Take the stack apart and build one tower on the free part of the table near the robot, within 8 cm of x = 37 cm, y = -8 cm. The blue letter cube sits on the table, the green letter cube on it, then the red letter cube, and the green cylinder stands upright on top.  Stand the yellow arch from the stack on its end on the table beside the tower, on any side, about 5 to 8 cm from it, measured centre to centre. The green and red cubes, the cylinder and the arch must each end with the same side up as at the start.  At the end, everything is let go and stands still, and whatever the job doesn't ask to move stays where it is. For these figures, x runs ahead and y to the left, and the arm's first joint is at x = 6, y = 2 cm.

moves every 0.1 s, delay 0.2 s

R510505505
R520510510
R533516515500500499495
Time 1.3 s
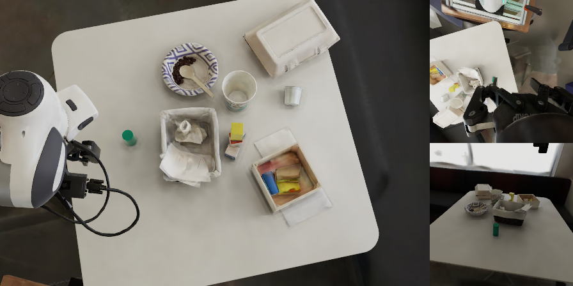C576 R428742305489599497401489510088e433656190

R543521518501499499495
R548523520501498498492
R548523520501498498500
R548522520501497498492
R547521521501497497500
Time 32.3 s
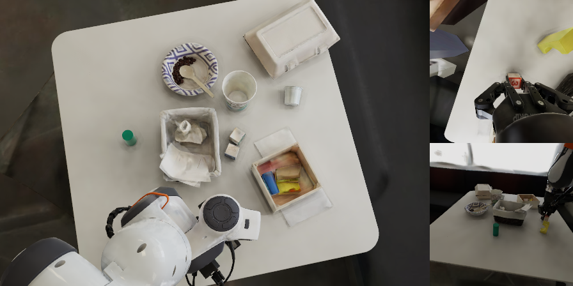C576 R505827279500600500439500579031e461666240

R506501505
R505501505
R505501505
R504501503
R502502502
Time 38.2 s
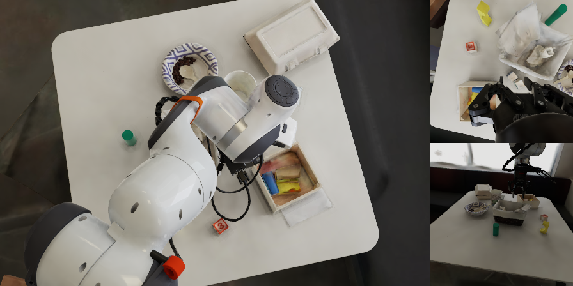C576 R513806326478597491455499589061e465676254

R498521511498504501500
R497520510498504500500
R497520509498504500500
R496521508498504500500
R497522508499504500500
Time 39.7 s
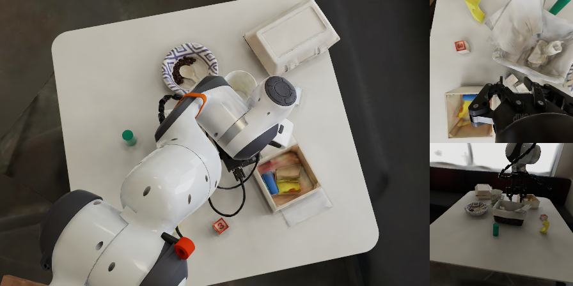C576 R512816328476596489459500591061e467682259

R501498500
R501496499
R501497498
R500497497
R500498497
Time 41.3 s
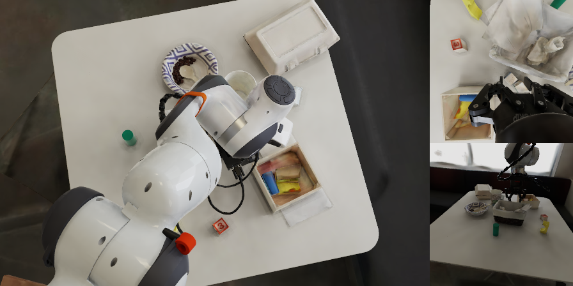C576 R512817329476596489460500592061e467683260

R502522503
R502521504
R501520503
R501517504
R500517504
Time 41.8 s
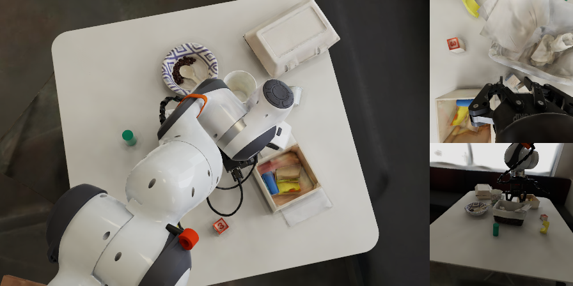C576 R512822328476596489461501592061e468685262

R500517503
R500516503
R500514504
R500512504501497500500
R500510505501497500500
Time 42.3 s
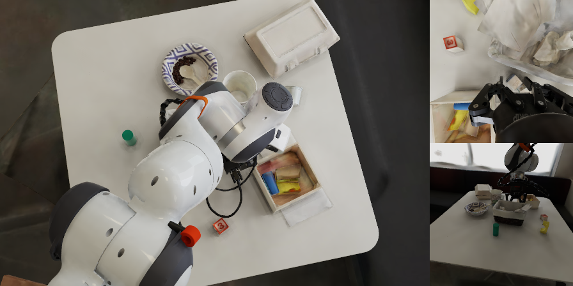C576 R512825327476596489461501592061e468686262

R500509505501497500500
R500509505501497500500
R500508505
R501507504
R502504504
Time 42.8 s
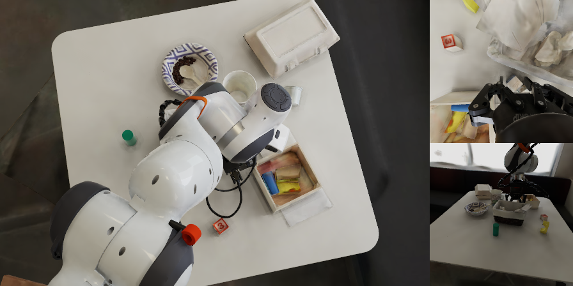C576 R511826328476596489459501591061e469687263

R503501503
R503499502
R502498501
R501498499
R500499498
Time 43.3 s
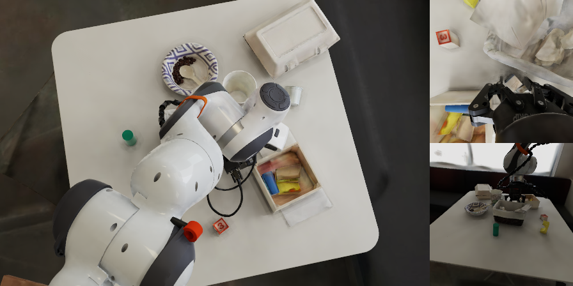C576 R512828329477597489459500591061e469688264

R500499497
R499499497
R499499498
R498499498
R498499498
R498499498
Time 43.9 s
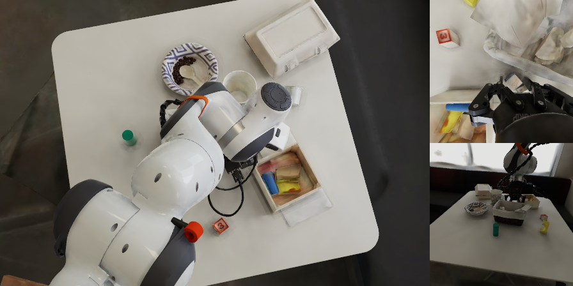C576 R512827329477597489459500591061e469688264

R498499498500500501460
R498499498500500501460
R498499499500500500460
R499499499500500500467
R499499499500500500474
R499499499500500500474
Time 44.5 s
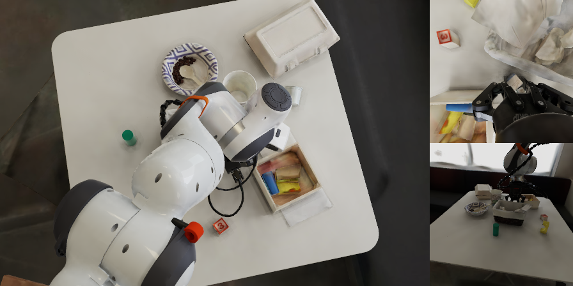C576 R512827329476597489459500591043e469688264

R499499499500500500474
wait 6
R499488496
R500477492
R501469492
R503463493
R504462492
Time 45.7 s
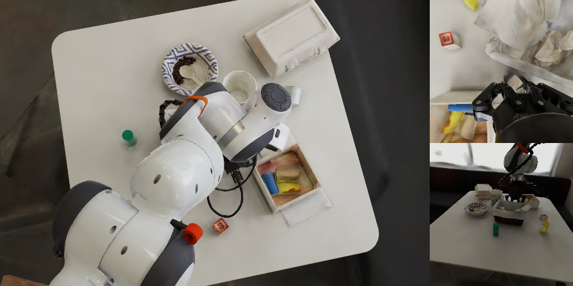C576 R511824328476596489459500591043e469686262

R505464491
R507468488
R508471486
R509475484499501498490
R510477482
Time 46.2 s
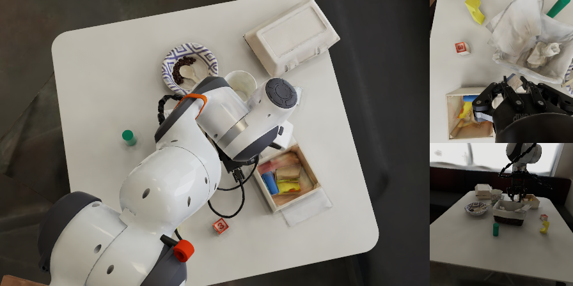C576 R512811326475596490459498591043e466679256

R511478477
R512478473
R512480470
R511482469499501498490
R510486468
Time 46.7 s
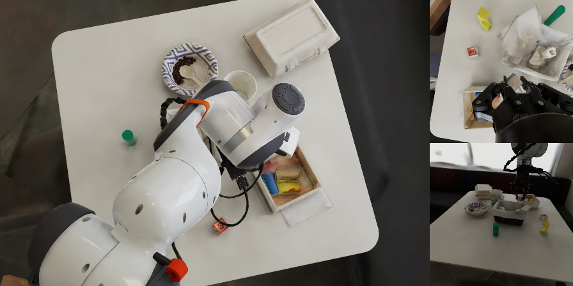C576 R514805320475596491461498592043e465674251

R508489467
R507492467
R506494467499501498490
R504496467
R503497467500501497490
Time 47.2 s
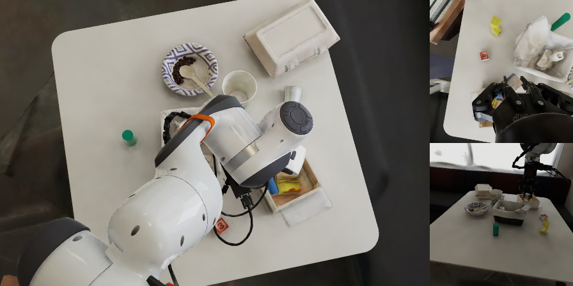C576 R515802309474596490462499593043e463670245

R501500467500501497490
R500501467500501496490
R497503469501501496490
R496504470501501495490
R492505471501501495490
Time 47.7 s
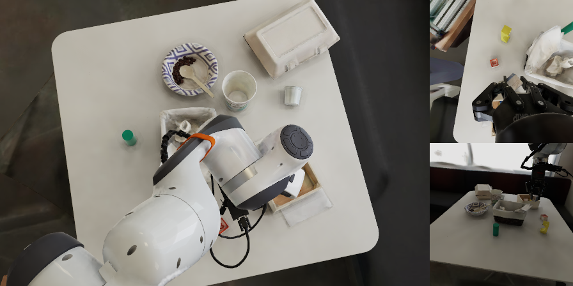C576 R513802297472595489464500593043e461666240

R489506471501501496490
R485507472501501496490
R482508472501501496490
R481510475502501495490
R480511477502502495490
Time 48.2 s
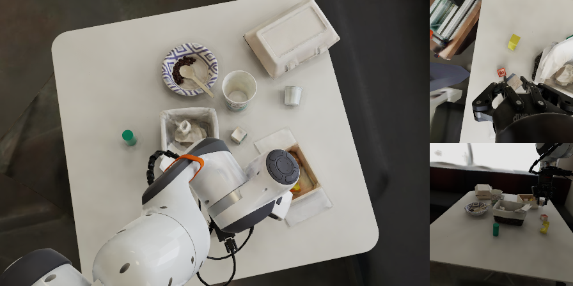C576 R505806287472595489466500594043e458663235

R478514481502502495490
R476516485502502496490
R477517491502502496490
R480518496502502496490
R486518501502502496490
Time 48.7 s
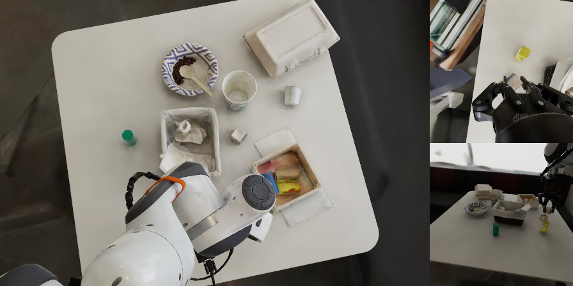C576 R495812277473596489466501594043e456660231

R490519503502503497490
R496520506502503497490
R501522507502502497490
R505521507501502497490
R507520507501501497490
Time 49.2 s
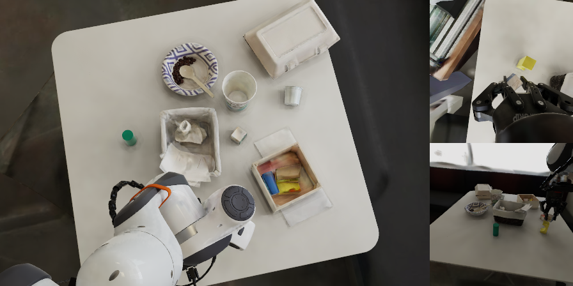C576 R488818275473596490468500595043e455661232

R508518507501501497490
R508517507501501497490
R508516507502501497490
R508513507502500497490
R508513507501500497490
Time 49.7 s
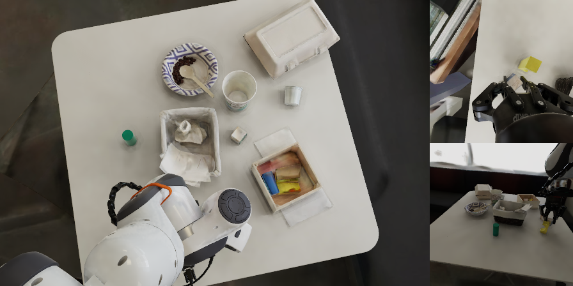C576 R487823274473596490468501595043e457663236

R508513506501501497490
R509512507501501497490
R509510507501501497490
R510508507502501497490
R510506508502501497490
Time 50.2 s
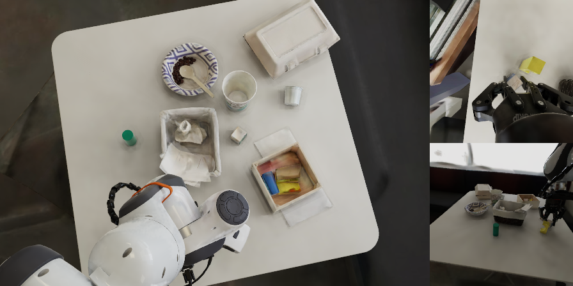C576 R487825273473596490468501595043e458664238

R510505508502501497490
R510505507501501497490
R508505506
R506504505
R504503505
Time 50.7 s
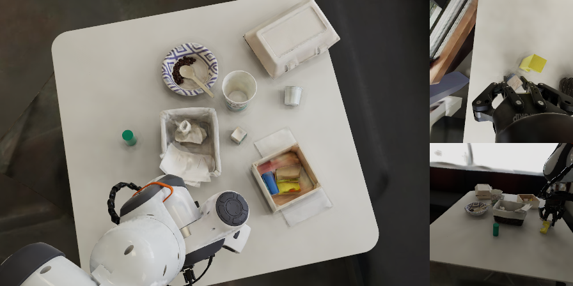C576 R488826274475596492469500595043e458664239

R503501504
R502500503
hold
hold
R500499498
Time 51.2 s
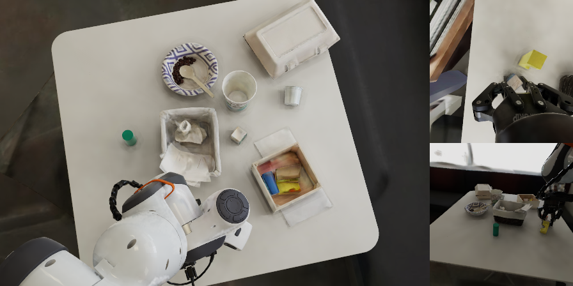C576 R489827276476597492468500595043e459665240

R500499498
R499499498
R499499498
R498499499
R498499499
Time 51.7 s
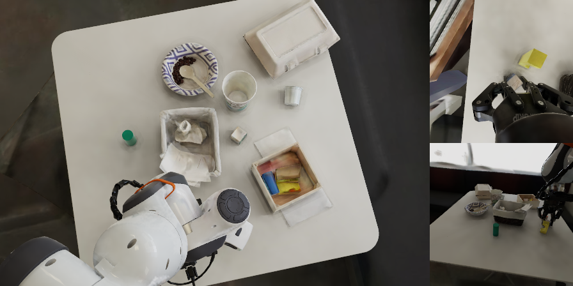C576 R490827276476597492469500595043e459665240

R498499499
R498499499500500501518
R498499499500500501518
R498499499500500501518
R498499498500500501511
hold
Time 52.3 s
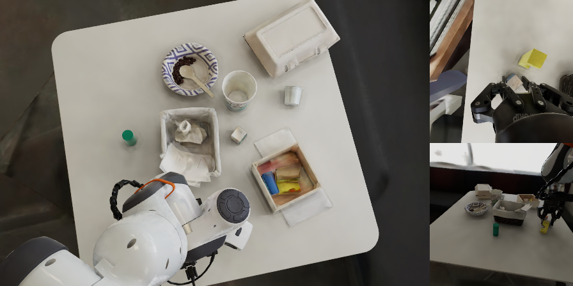C576 R490827276476597492469500595058e459665240

hold
hold
hold
hold
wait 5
R500489499
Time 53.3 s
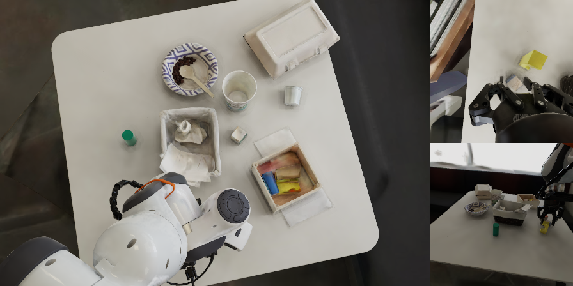C576 R489827275475596491469500595061e458664239

R498479497
R500473498
R501469499
R505471501499502499500
R508474503499504498500
R513478506498506498500
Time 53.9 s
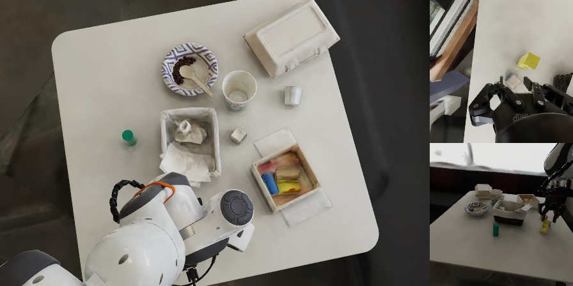C576 R490820276474596493468498595061e456662234

R517481508498506498500
R522484511497508498500
R526486515497509498500
R531488518496510498500
R533490520496511499500
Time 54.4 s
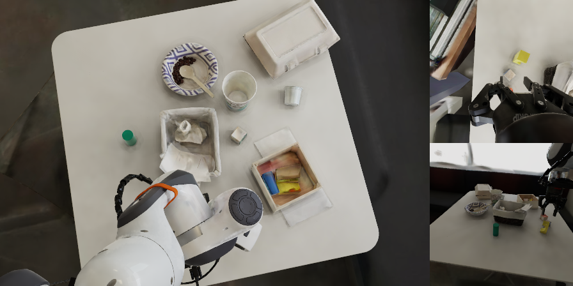C576 R495812279474596497476497597061e454660229

R536493523496513499500
R538497526496514499500
R538502529496516499500
R536506533496517500500
R533509537496518501500
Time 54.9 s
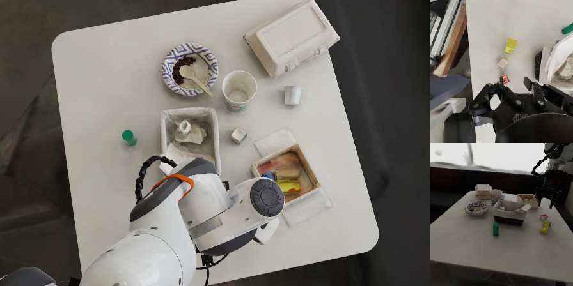C576 R506806287474597501491496600061e457661232

R532510539496518501500
R529512539496517501500
R526513538496516500500
R521513538496516500500
R518513539496516501500
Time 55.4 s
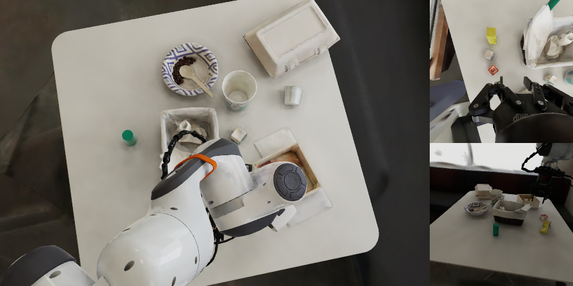C576 R514806297474597505508497600061e460665238

R514514544496517501500
R512514548497517501500
R509515551497518501500
R506516552497518501500
R503518553497518500500
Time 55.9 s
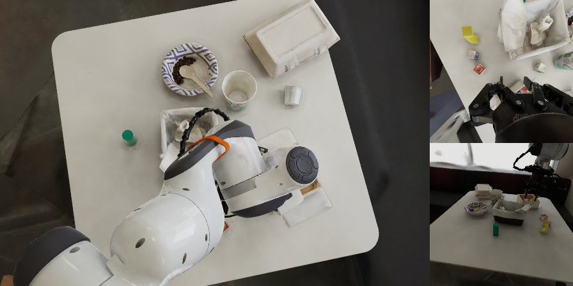C576 R519806310475596510526497596061e463669244

R501519554496517500500
R499520554497516500500
R498521552497515500500
R498521545497513500500
R499521539497511499500
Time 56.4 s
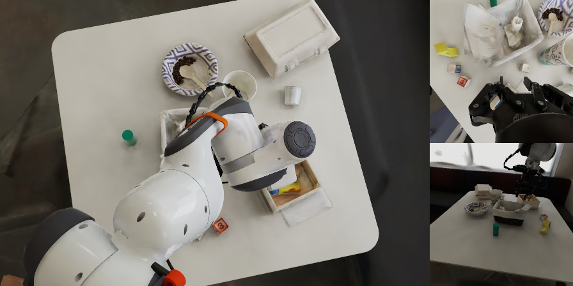C576 R519808326476596513543499590061e464674251

R499521533498509499500
R499520529498508499500
R499519525498507499500
R500518521498506498500
R500518519499505498500
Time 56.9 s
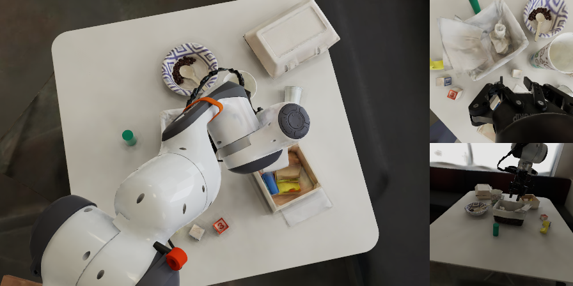C576 R517811334476596514550500586061e465678256

R499519518499505498500
R499521517499505498500
R499522517499506498500
R499521516499505498500
R499518515499505498500
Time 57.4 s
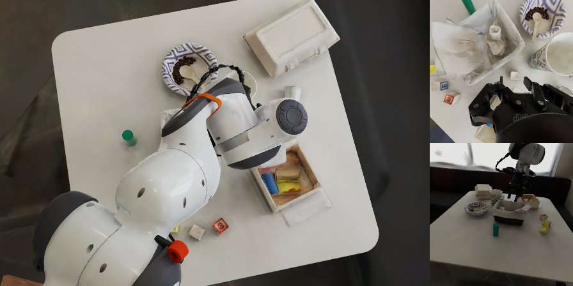C576 R517813336476596514552500585061e465680258

R500516514498504498500
R500514513499504498500
R500513512499503498500
R500514511499503498500
R500513510499503498500
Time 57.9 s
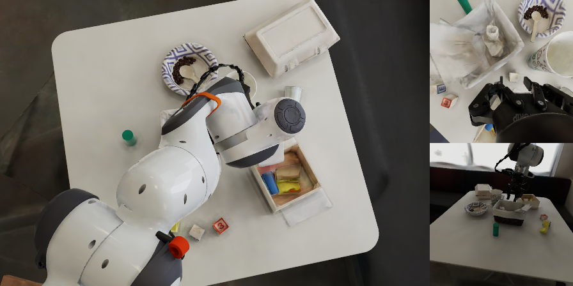C576 R517814338477596515554500584061e465681259

R500510507
R501505504
hold
R502497499
R502496498
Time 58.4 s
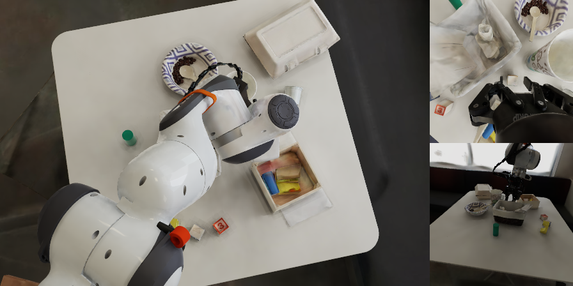C576 R516818341479597515556500583061e465683262

R501497497
R500498496
R500498496
R500498496
R500498496
R499498497
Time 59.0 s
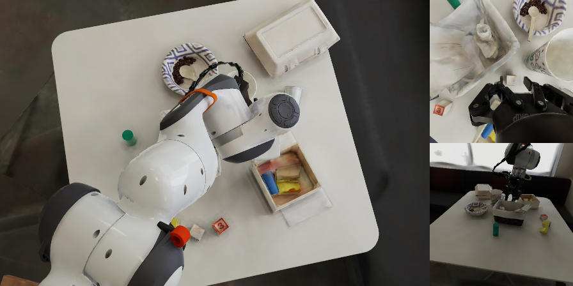C576 R517818341479597515556500583061e465684262

R498498497
R497498498
R497498498
R497498497
R497499497
R498499498
R498500499
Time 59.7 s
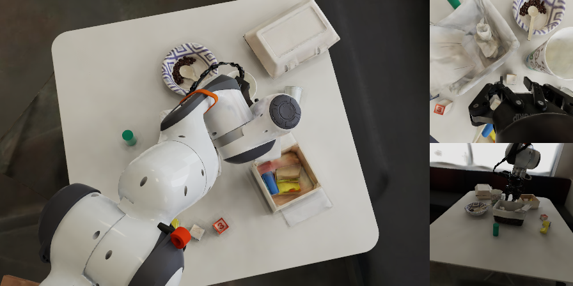C576 R517817341479597515557500582061e465683262

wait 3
R502508502499501500500
R504514504499503500500
R506519505499505500500
R506520506500505500500
R506521506500505500500
R507520508501505500500
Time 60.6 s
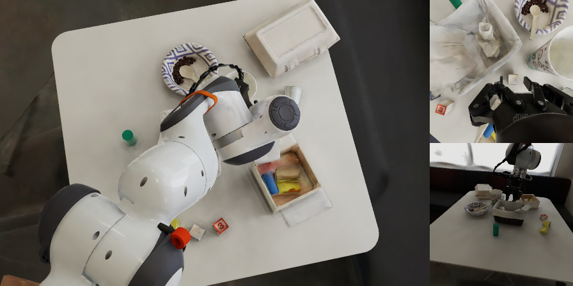C576 R516820339478597514557501582061e466684262

R507519509501505499500
R507518509502505499500
R507516510502505499500
R506516510502504500500
R506517509502504500500
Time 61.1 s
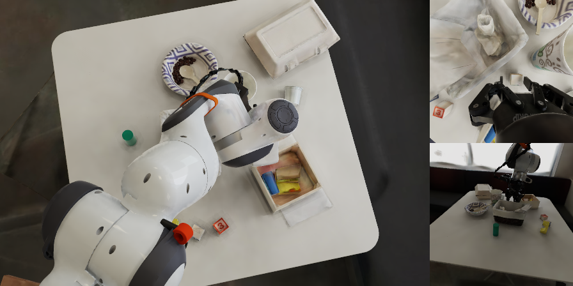C576 R516823338478597513558502582061e466685263

R506515510502504500500
R507513510502504499500
R507510511502504499500
R508509511503504499500
R507508511503504499500
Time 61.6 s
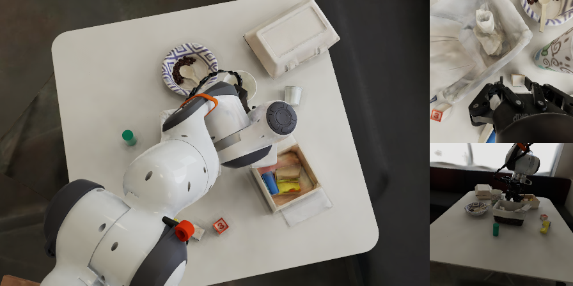C576 R516825338478597513558502581061e466686264

R507508511503503500500
R506508509
R505507507
R505504504
R502501502
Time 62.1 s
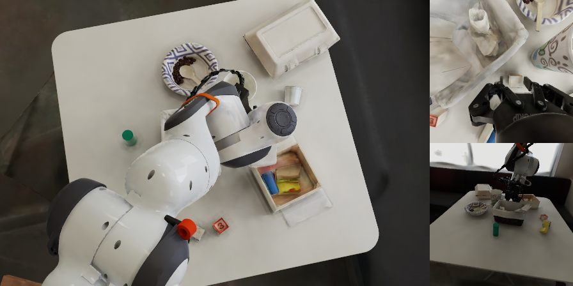C576 R517827340479597515561501580061e467688265

R501499501
R499498500
R498498500
R498498499
R499499498
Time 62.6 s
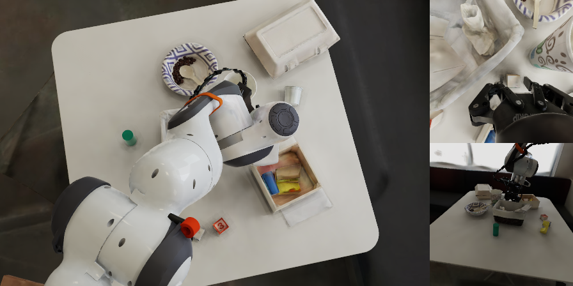C576 R518828341479596516561500580061e468689265

R499499498
R499499498
R499499498
R499499498
R499499498
R499499498499500500460
R499499498499500500460
